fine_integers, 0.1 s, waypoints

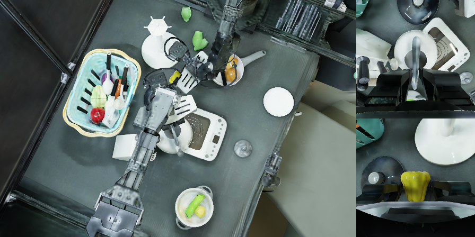R 72 -128 35, 52 10 -85, -16 -97 -20, 47. L 18 50 164, -6 7 -100, -71 -71 -1, 9. Camera -101 236 1280, 10 -19 -98, -91 -40 -1
7176,-12843,3471,-28617,3122,-7872,4714,1764,4961,16448,-28606,11813,1287,938

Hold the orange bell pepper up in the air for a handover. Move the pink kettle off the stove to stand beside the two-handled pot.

7129,-12447,5875,-28553,3093,-7709,161,199,4216,18282,-28652,11894,1228,0
